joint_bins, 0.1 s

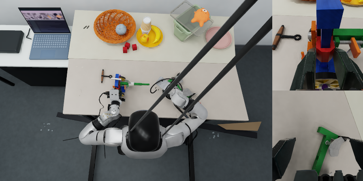R joints -55 -61 27 -37 47 92 6, 313 -155 100, 60 1 -80, 68 -53 51, 81. L joints -6 58 -22 -47 -66 21 53, 286 145 83, 94 -5 -35, -4 -100 5, 22. Camera -37 39 1046, 31 0 -95, 1 -100 1

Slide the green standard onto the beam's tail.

109 124 159 158 114 120 163 255 128 128 128 128 128 128 128 0
